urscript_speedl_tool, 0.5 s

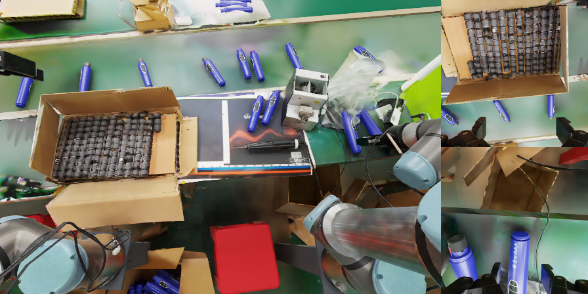R 523 673 319, -5 93 36, -99 0 -14, 55. L -426 345 317, -1 89 45, -100 -2 2, 87. Camera 758, 0 92 40, 100 0 0

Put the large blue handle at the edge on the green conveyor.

speedl(in_tool([-0.002, 0.000, 0.091, -0.01, 0.00, 0.03]), a=5) # right
rq_move(95) # right
speedl(in_tool([0.000, 0.000, 0.000, 0.00, 0.00, 0.00]), a=5) # left
rq_move(2) # left
